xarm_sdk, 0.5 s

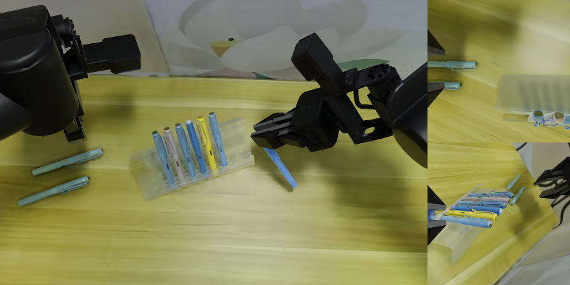R 362 -35 134, -5 75 -66, 86 -30 -41, 12. L 374 276 121, -26 2 -97, -91 -33 24, 33. Camera 157 44 839, 26 0 -97, 1 -100 0
right.set_servo_cartesian([361.6, -35.2, 134.4, -148.5, -39.0, 49.8])
right.set_gripper_position(98)
left.set_servo_cartesian([373.6, 276.2, 120.6, 166.0, 5.9, -71.4])
left.set_gripper_position(261)

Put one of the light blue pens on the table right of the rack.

right.set_servo_cartesian([303.8, -81.7, 79.4, -164.7, -16.5, 65.3])
right.set_gripper_position(0)
left.set_servo_cartesian([373.7, 276.0, 120.9, 166.0, 5.9, -71.4])
left.set_gripper_position(264)
